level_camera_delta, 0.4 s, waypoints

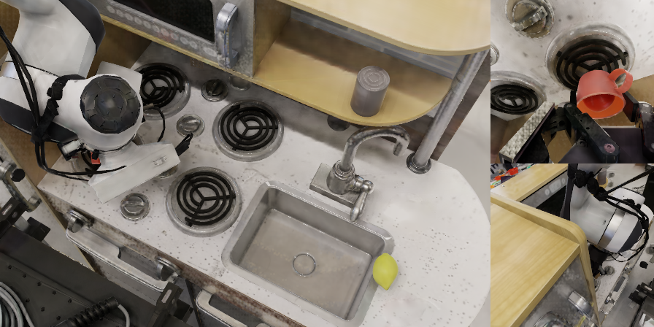R -252 835 520, -28 87 39, -83 -2 -56, 58. Camera 906, 0 87 49, 100 0 0

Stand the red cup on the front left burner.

R503523505501500498460
